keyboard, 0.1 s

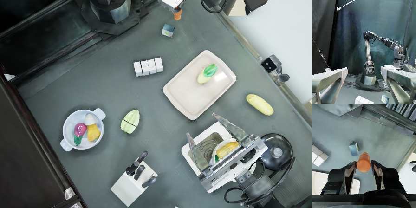R 67 634 439, 3 100 -1, 55 -1 84, 29. L 99 487 54, -61 -25 75, 79 -15 59, 60. Camera 758, 0 98 21, 100 0 0

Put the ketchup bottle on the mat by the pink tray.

R> d3 f6 w3 x16
